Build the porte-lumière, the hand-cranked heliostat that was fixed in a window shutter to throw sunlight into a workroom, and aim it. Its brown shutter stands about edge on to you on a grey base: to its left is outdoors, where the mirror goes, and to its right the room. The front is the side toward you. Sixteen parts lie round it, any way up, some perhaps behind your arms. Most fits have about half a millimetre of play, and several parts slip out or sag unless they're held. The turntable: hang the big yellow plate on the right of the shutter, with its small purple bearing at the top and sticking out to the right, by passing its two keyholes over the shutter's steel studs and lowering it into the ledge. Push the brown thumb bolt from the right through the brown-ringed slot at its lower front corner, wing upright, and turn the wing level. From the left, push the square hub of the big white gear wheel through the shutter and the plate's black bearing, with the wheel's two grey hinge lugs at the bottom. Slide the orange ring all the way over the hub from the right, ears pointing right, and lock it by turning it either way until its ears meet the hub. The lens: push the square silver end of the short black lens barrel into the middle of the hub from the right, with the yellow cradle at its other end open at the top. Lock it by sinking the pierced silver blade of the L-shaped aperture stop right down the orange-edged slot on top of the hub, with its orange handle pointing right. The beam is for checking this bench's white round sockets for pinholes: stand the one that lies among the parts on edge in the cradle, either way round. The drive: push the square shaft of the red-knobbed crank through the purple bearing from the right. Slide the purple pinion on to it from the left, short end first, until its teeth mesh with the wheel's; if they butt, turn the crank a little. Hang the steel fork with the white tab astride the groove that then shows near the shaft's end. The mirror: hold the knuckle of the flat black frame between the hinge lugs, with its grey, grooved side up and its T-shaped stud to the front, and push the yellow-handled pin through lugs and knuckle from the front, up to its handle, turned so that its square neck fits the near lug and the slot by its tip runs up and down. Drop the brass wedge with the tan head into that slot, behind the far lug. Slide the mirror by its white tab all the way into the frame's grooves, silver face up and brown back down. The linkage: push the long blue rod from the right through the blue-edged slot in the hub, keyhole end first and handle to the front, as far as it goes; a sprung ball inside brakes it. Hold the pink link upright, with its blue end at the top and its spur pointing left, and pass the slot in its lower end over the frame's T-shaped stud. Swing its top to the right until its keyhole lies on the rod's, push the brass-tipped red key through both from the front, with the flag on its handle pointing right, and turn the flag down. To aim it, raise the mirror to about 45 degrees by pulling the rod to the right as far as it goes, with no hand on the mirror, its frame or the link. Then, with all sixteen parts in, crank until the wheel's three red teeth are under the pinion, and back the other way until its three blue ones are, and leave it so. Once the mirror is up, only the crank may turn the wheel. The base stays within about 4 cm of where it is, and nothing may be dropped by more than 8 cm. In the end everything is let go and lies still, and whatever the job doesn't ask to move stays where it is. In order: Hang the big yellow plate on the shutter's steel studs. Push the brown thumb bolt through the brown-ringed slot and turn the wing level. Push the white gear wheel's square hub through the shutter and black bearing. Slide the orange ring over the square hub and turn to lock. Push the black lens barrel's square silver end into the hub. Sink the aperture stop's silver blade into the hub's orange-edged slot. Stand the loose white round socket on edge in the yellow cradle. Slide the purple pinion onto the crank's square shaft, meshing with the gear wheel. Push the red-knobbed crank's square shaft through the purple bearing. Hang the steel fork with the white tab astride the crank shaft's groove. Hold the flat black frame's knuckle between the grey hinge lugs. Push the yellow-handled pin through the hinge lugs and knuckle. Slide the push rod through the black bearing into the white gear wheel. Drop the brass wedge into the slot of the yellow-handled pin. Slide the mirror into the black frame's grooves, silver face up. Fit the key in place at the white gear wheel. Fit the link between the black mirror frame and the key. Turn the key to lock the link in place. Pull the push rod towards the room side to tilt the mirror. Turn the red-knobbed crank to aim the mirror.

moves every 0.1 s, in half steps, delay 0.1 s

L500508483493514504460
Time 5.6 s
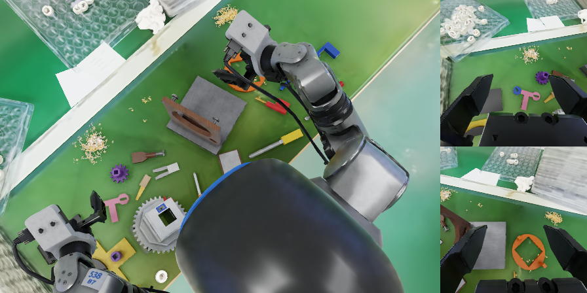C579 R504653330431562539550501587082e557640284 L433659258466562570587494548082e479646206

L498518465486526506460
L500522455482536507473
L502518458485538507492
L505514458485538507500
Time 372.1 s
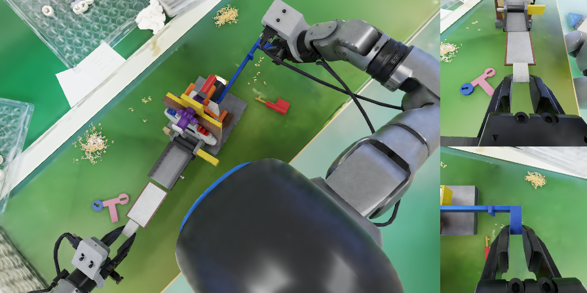C579 R527663337451581532554499584016e578612294 L457673244552551569582492444022e455616197

hold
hold
L500500503501500501490
L497500506504500504490
L499500504504500504490
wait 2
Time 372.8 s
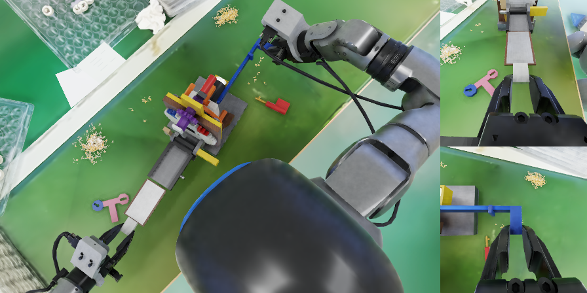C579 R527663337451581532554499584016e578612294 L456673246551550570583494444022e455616197

L503502497
L503502497
L503502497
hold
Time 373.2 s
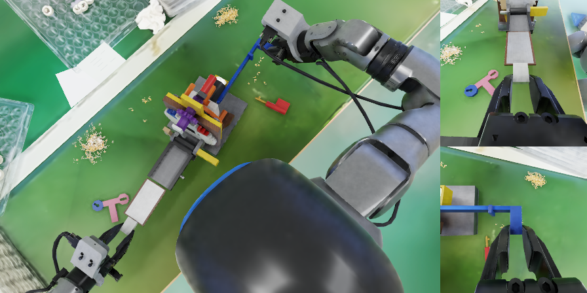C579 R527663337451581532554499584016e578612294 L456673246551550570583495444022e455616197

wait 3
L501500501
L504502504
L506502506
L507502507
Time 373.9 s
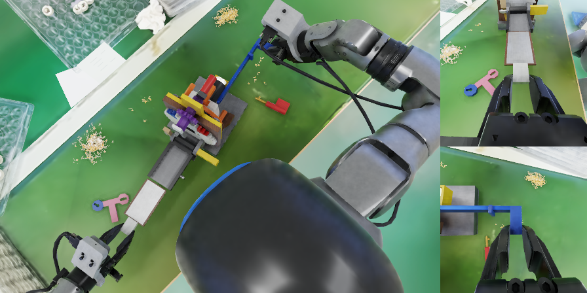C579 R527663337451581532554500584016e578612294 L457673246550551570583495444022e455616197

L506500508
L506500508
L506500508
L507500507
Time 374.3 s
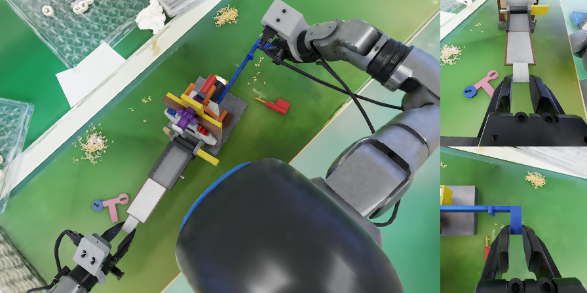C579 R527663337451581532554500584016e578612294 L457673247550551570583495445022e455616197

L509498511
L511496514
L516496518
L500500500500500500490
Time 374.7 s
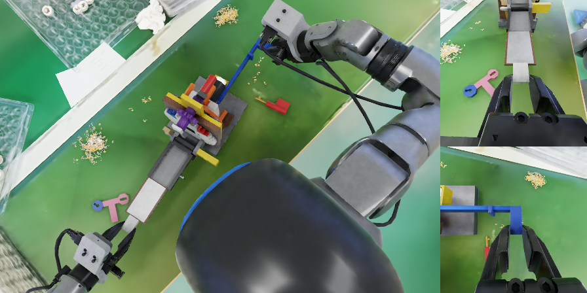C579 R527663337451581532554499584016e578612294 L457674247549553570584495445022e455615197

L500500500500500500490
hold
hold
hold
